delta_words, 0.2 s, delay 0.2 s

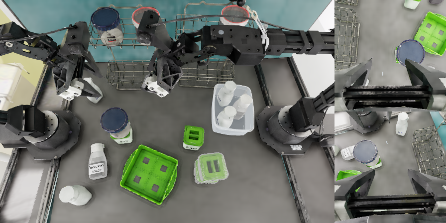R -61 409 316, -69 71 12, 18 2 98, 62. L -203 430 309, 54 84 4, 9 -1 -100, 63. Camera 701, -1 89 45, 100 1 0

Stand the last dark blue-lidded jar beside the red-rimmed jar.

R left 20 down 49 near 45 tipaway 1 tipright 3 open 1 L left 22 down 40 near 30 tipaway 1 ccw 1 tipright 2 open 1
